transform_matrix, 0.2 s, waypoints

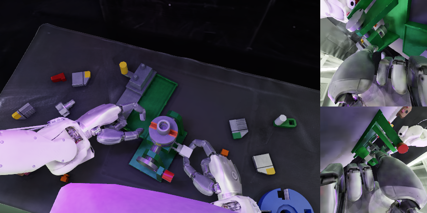R 372 -30 63, 31 83 -46, -93 37 4, 19, tips -42 -81 196, -41 -110 199, -21 -75 99, -2 -79 92, 15 -87 82. L 410 108 114, 11 -85 -51, 98 18 -8, 22, tips -44 81 196, -43 111 197, -20 75 102, 0 77 96, 19 83 84. Camera 187 3 796, 38 9 -92, 24 -97 0
right matrix: -0.205 -0.927 0.314 0.372 -0.416 0.373 0.829 -0.030 -0.886 0.040 -0.462 0.063; gripper: 0.019; thumb: -0.042 -0.081 0.196; index: -0.041 -0.110 0.199; middle: -0.021 -0.075 0.099; ring: -0.002 -0.079 0.092; little: 0.015 -0.087 0.082
left matrix: -0.158 0.981 0.113 0.410 0.493 0.177 -0.852 0.108 -0.856 -0.079 -0.512 0.114; gripper: 0.022; thumb: -0.044 0.081 0.196; index: -0.043 0.111 0.197; middle: -0.020 0.075 0.102; ring: 0.000 0.077 0.096; little: 0.019 0.083 0.084

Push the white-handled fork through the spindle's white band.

right matrix: -0.202 -0.931 0.303 0.366 -0.421 0.362 0.832 -0.029 -0.884 0.041 -0.465 0.066; gripper: 0.000; thumb: -0.042 -0.080 0.197
left matrix: -0.157 0.981 0.113 0.409 0.495 0.177 -0.851 0.108 -0.855 -0.078 -0.513 0.114; gripper: 0.024; thumb: -0.044 0.082 0.195; index: -0.042 0.110 0.196; ring: 0.000 0.077 0.095
